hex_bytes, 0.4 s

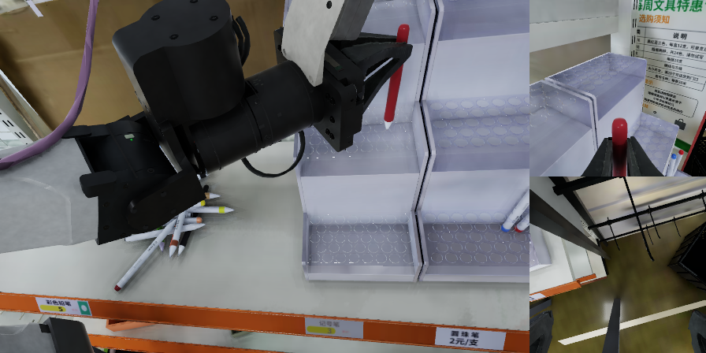R 415 248 66, 16 89 42, 92 2 -39, 90. L 70 241 289, 88 7 46, 47 -2 -88, 9. Camera 550, -14 81 57, 98 18 0

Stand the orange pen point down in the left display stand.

8008008008008008000007777FF8077FF80680DFFF
